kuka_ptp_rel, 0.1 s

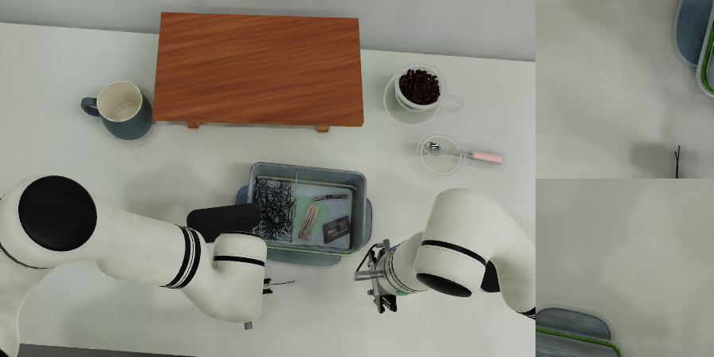R joints 35 96 -131 -110 47 96 151, 215 -176 98, 0 0 -100, -100 -10 0, 18. L joints -83 -115 0 -68 -78 46 76, 211 24 7, 0 0 -100, 13 -99 0, 1. Camera 149 2 851, 30 -2 -95, -1 -100 2

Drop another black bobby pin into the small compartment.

R: GRIP(17.6)
L: PTP_REL {A1 -0.48, A2 0.71, A3 -0.29, A4 -1.25, A5 -0.03, A6 0.34, A7 -0.53}
L: GRIP(0.0)
